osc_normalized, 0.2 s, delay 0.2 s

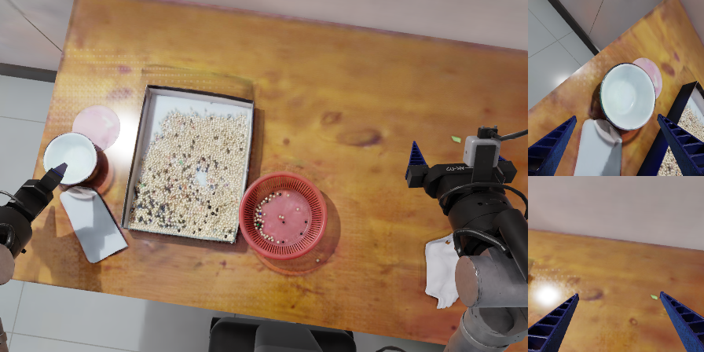R 443 -227 226, 82 11 -56, 14 -99 2, 103. L 329 521 81, 66 4 -75, 59 -65 48, 103. Camera 221 70 1002, 17 2 -98, 10 -100 0

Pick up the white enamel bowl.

[0.000, 0.000, 0.000, 0.000, 0.000, 0.000, -1.00, -0.002, 0.001, -0.003, -0.003, -0.001, -0.001, -1.00]
